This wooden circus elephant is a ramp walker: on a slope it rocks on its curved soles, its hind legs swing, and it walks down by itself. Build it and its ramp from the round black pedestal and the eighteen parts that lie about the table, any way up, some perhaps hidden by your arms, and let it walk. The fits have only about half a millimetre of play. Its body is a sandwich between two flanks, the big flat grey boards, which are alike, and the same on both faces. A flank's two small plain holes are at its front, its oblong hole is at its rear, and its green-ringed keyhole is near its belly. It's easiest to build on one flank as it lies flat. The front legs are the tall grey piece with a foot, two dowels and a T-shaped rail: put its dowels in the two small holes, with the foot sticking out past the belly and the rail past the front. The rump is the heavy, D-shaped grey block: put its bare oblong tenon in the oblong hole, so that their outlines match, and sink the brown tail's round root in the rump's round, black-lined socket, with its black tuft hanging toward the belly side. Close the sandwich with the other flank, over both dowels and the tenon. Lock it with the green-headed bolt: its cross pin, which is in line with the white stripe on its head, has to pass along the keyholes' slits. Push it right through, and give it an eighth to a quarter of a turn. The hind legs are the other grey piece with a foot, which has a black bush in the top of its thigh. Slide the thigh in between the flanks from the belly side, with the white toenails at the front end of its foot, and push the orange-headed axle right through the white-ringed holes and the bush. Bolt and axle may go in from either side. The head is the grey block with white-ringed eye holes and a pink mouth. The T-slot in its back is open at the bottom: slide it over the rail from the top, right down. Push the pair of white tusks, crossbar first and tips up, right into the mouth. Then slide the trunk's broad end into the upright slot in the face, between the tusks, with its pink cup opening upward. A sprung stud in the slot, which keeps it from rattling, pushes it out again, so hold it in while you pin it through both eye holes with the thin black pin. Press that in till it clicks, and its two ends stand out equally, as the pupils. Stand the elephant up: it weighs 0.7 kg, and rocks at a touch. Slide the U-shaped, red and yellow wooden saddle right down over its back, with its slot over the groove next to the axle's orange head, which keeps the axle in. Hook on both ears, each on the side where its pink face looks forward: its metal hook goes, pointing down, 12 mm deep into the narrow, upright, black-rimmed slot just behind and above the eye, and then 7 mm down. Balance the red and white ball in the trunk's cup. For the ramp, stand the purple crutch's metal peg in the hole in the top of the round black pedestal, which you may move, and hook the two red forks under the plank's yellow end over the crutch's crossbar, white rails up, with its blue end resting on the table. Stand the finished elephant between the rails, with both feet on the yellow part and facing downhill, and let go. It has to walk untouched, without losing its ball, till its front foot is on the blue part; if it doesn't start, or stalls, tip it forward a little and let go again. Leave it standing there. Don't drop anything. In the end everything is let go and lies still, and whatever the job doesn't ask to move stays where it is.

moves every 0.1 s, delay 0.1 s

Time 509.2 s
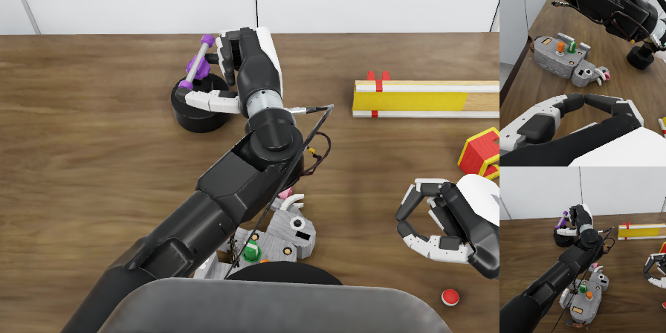C558 R532687343413547517504473596000e617648285 L467688407410529532537515592067e457669319

hold
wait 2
L500503500
L499505499499499500490
L499507499
L499507499
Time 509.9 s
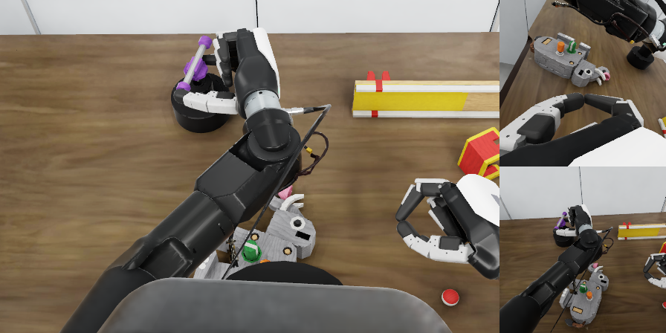C558 R532687343413547517504473596000e617648285 L465689407409529531536515592067e457670319

L501505499
L501502499
hold
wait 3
L502504500
L502507500
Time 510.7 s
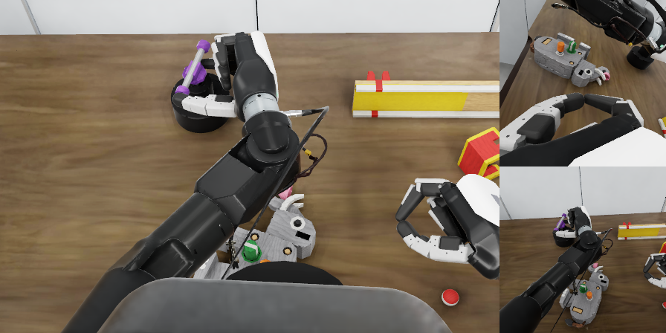C558 R532687343413547517504473596000e617648285 L465691407409530530536515592067e458670318

L502508500
L501507500
L501504500
hold
hold
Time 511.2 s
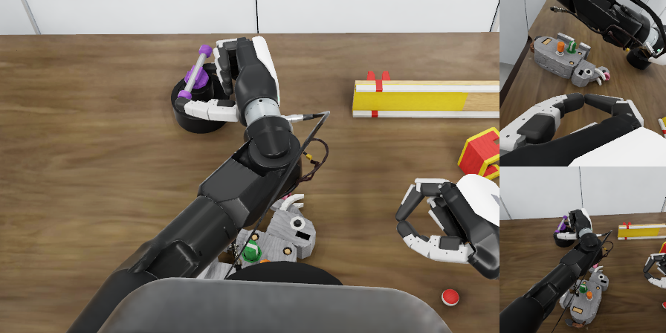C558 R532687343413547517504473596000e617648285 L466693407409530530536515592067e459670318

hold
hold
hold
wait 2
L501500500500501499538
L501500500500501499538
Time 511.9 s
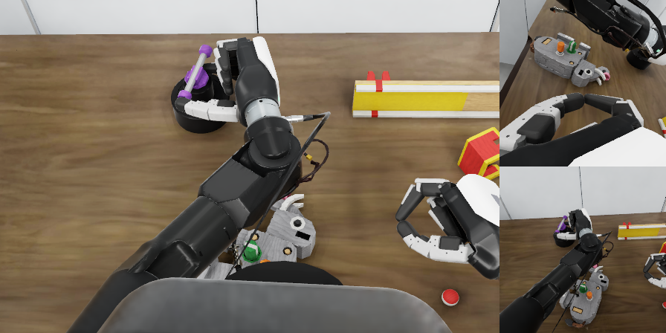C558 R532687343413547517504473596000e617648285 L466693407409529531536515592071e459670318

L500501499500500500521
L498499500500499500505
L499498500
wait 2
L499504500
L499509500
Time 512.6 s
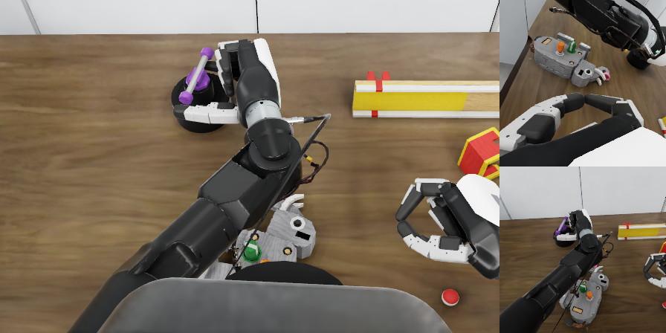C558 R532687343413547517504473596000e617648285 L466694407410530531537515592091e459670318

L505505499
L511500498
L513496497
L511495498
L508495498
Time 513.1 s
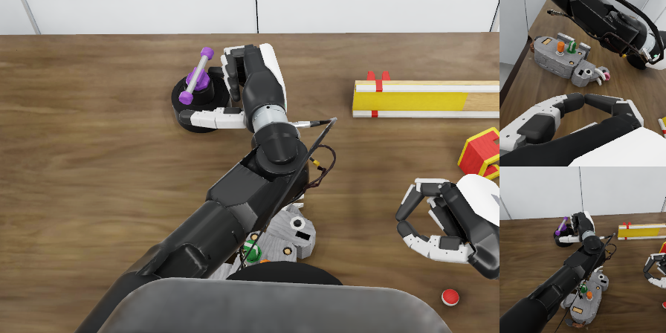C558 R532687343413547517504473596000e617648285 L469696406410531530536516592091e462670317

L509495499
L509495499
L509495499e502495503
L505496499e499496503
L502496501
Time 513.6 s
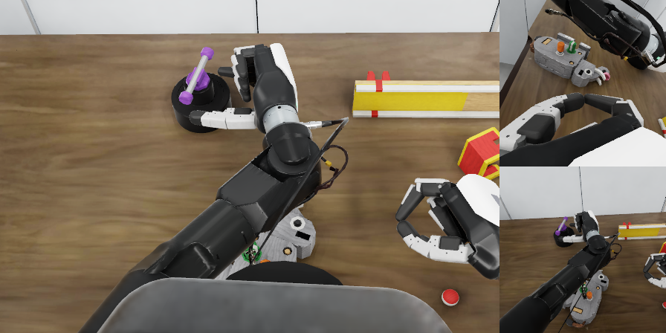C558 R532687343413547517504473596000e617648285 L472695405410531531537516592091e463669317

L499497501
L498498501
L498499501
L499499500
hold
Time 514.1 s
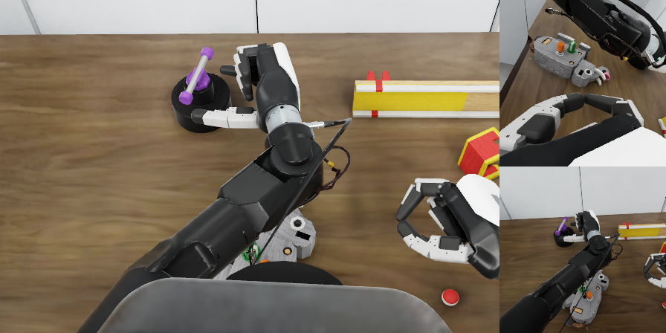C558 R532687343413547517504473596000e617648285 L473694405410530531537515592091e463669318

hold
hold
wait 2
L497490500501504493460
L494480500503507486460
L489478500504508483460
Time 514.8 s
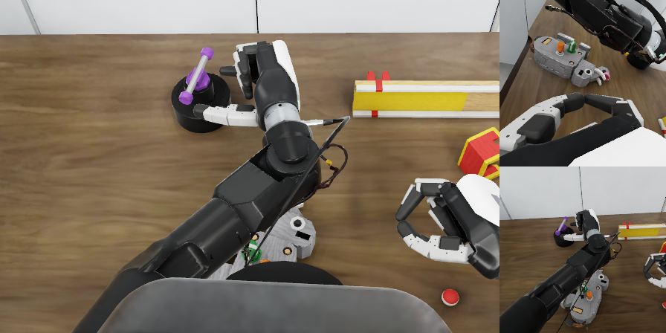C558 R532687343413547517504473596000e617648285 L473690405415537536543510590054e458670318

L485484499503507483460
L487489498503508483460
L488490499503509482485
L488492499503509483500
L486493499503508483500
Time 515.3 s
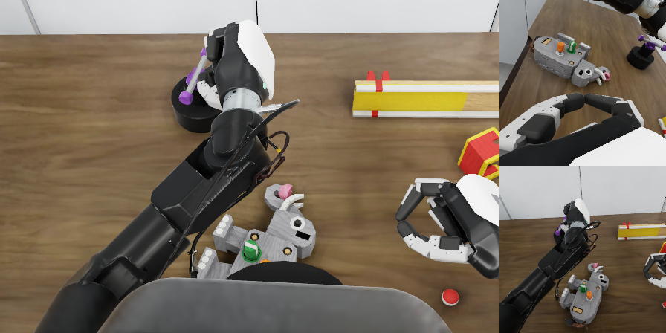C558 R532687343413547517504473596000e617648285 L469685405433557548554494584000e442675316

L487495498503507483500
L487496498503507483500
L487497499503507482500e472506487
L486498499504507482500
L484499499504507483500
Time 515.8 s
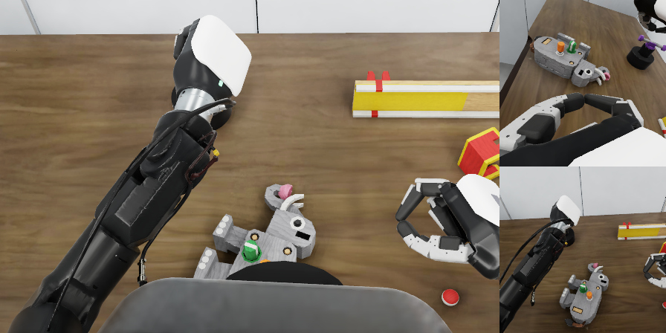C558 R532687343413547517504473596000e617648285 L466683405464572559562471573000e429678310

L485501499503507483500
L485503499503507484500
L485503499503507484500
L485506499502507483500
L484509499502507483500
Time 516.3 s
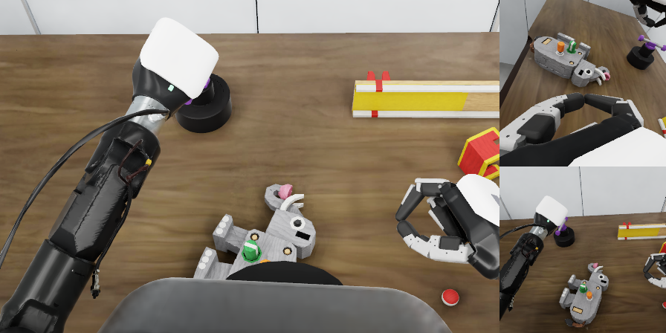C558 R532687343413547517504473596000e617648285 L462682405496576565560449562000e420681304

L485511499502507484500
L485513499502507484500
L486514499502507483500
L486516499502507483500
L487520499501506485500e489495500
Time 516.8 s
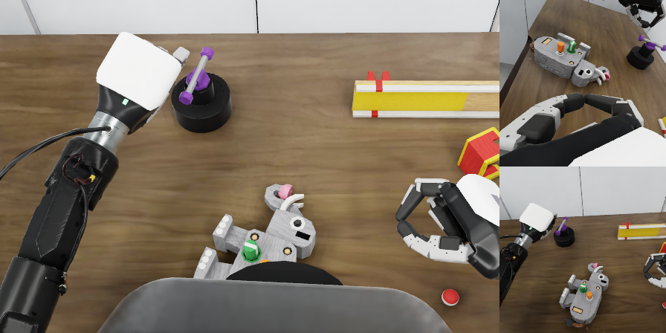C558 R532687343413547517504473596000e617648285 L458686405528569567550430551000e416682301

L489521499501506487500e490492504
L491520499501505492500
L499515499500503495500
L505510499
L508506498e498497503
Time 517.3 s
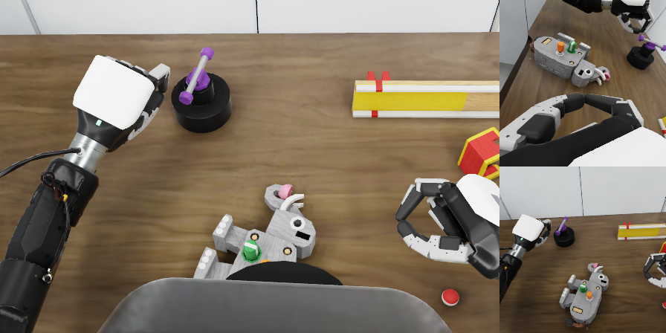C558 R532687343413547517504473596000e617648285 L454693404540564565542423549000e414680301

L509505497e497496503
L508507497500502500500
L506506498
L504504499
L504502499
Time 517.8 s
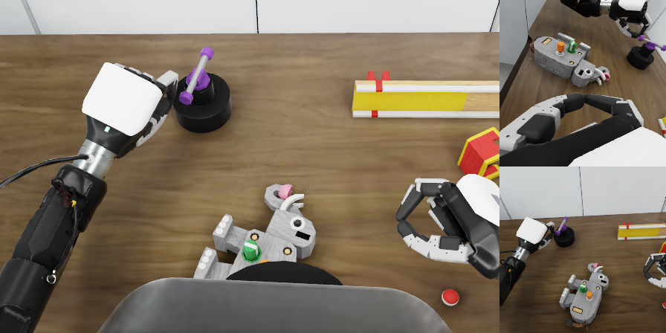C558 R532687343413547517504473596000e617648285 L457696403542564564541423549000e414680302

L503500499
L503500499e498497502
L502499500
L502500500
hold
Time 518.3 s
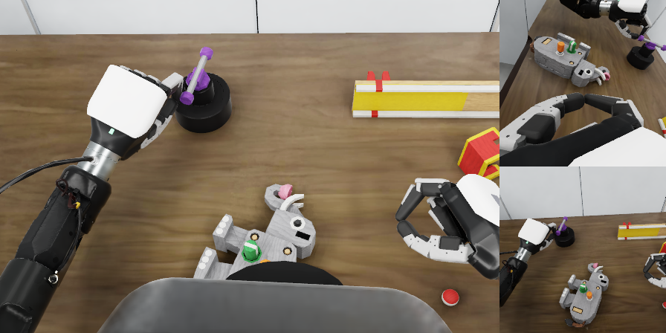C558 R532687343413547517504473596000e617648285 L458696403543563564542423548000e414680302

hold
L506499497
L511499494
L517500492
L520504490
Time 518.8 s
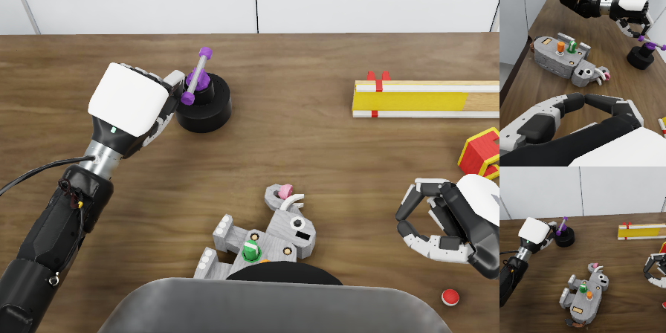C558 R532687343413547517504473596000e617648285 L460695402543562565541422548000e414680301

L522505492
L522504495
L515503497
L513503499
L512503501e504498505
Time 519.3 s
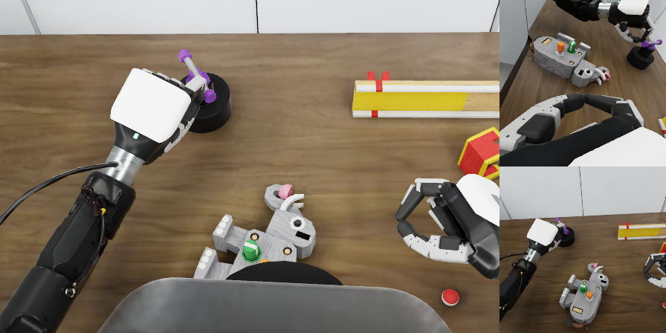C558 R532687343413547517504473596000e617648285 L467695400544562565541422548000e417683300

L513503502e504498505
L512501501
L510500502
L509501503
L509502504
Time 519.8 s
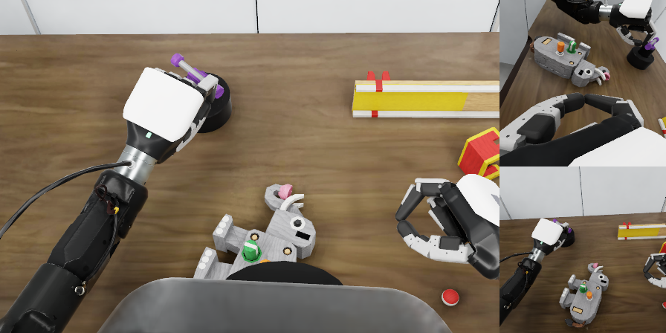C558 R532687343413547517504473596000e617648285 L471696401543563565541422548000e419682302

L508502503
L505501502
L503501500
L502501500
hold
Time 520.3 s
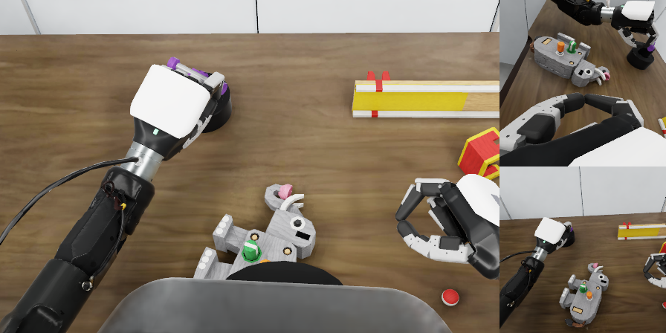C558 R532687343413547517504473596000e617648285 L473696402544563564541422548000e420682303

hold
hold
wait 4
R503499504504497500532 L493491490
R506497508508495500532 L486482480498499501500
R509498511510494499521 L480476473497499501500
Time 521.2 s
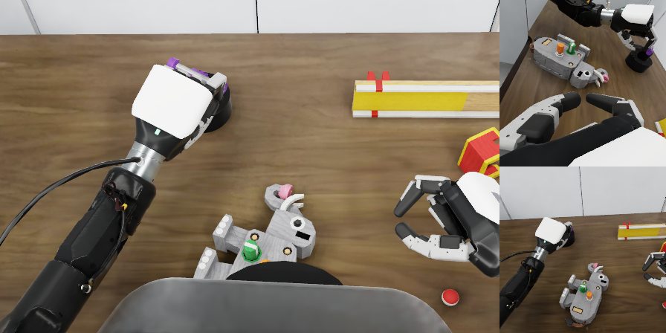C558 R533685344412545517501467594023e617647285 L473693399543564563542424549000e418682301

R507500508507496499506 L482483481
R507500508507496499500 L483484481498499501500
R507500509509495498500 L482483477496499501500
R509500512510494498500 L479478472496499502500
R507501509506496498500 L483483481
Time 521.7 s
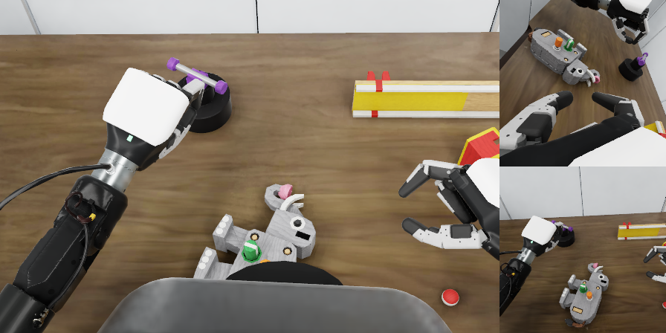C558 R536684348412544516493455589025e617647285 L466686390541569560543427554000e407682293

R507501509507497498500e499505499 L483483480498499501500
R506500509510495497500e498506499 L482482476496498501500
R508500512511495497500 L478478472496498502500
R507502509506498498500 L484483481
R507501510507498498500 L485484481498499502500
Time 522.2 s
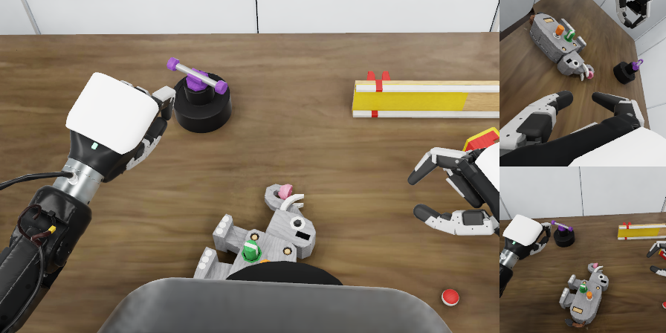C558 R540685352413547515483442580025e616648286 L457676379537573558544431558000e396679285

R507500510509496496500 L483483477496499502500e487496484
R509499513511497496500 L479478472495499502500e485495481
R506498511508499497500 L485482481
R506499511508499497500 L486483480498499502500
R506499511510498495500 L484482476496499503500
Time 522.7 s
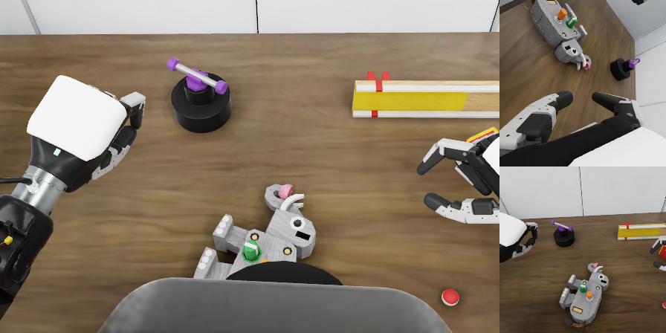C558 R543685356415550518476434571025e615649287 L451670371534577553544436563000e390676280

R509498515511498494500 L479477472496498503500
R506498511507499496500 L484482482e492496488
R507498512507501496500 L485484481498499502500e494498488
R507499512509501494500 L484483476496499502500
R509499515511501493500 L480477472497499503500
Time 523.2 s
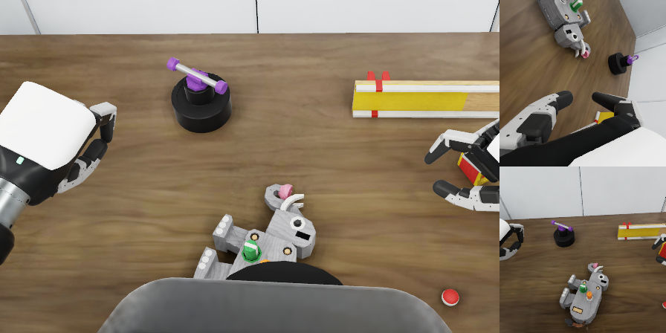C558 R546685360420555523468428561025e614649290 L444663361531582548544443569000e385672275

R507498512508501495500 L484482482499499503500
R507498513506503495500 L484484482498498503500e494494491
R508499513507504493500 L483483476496498502500e493494490
R510499515509504492500e499503500 L481476473497499502500
R507498511507503495500e499504499 L486482481499499503500
